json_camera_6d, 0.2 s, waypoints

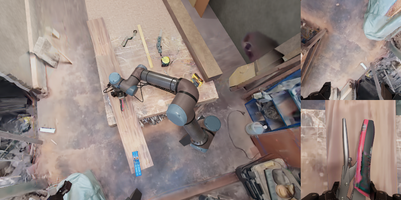R -231 -35 1388, -1 35 94, -95 28 -11, 55. L -459 451 866, -33 -2 94, -70 68 -23, 88. Camera 1397, 0 -35 -94
{"right": {"position": [-0.231, -0.035, 1.388], "rotation": [0.299, 0.896, -0.330, -0.954, 0.278, -0.110], "gripper": 0.055}, "left": {"position": [-0.459, 0.451, 0.866], "rotation": [0.635, 0.737, 0.233, -0.699, 0.676, -0.232], "gripper": 0.088}}

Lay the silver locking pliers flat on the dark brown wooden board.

{"right": {"position": [-0.271, -0.020, 1.405], "rotation": [0.339, 0.881, -0.331, -0.941, 0.316, -0.122], "gripper": 0.014}, "left": {"position": [-0.459, 0.451, 0.866], "rotation": [0.635, 0.737, 0.233, -0.699, 0.676, -0.232], "gripper": 0.088}}
